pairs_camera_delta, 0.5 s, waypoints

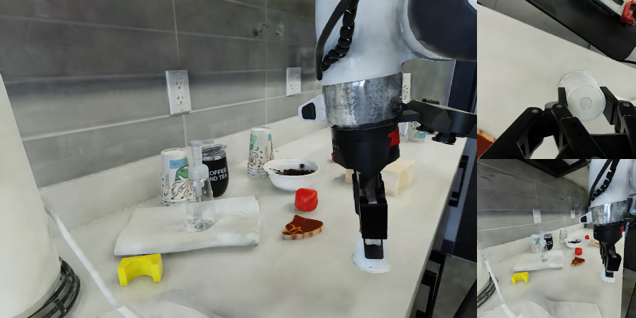R 183 113 375, 18 96 23, -33 28 -90, 40. Camera 314, -4 -95 -31

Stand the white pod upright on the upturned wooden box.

position x=+122 y=-86 z=+168 rotation rx=+2.1 ry=+19.6 rz=+6.0 grip=-39
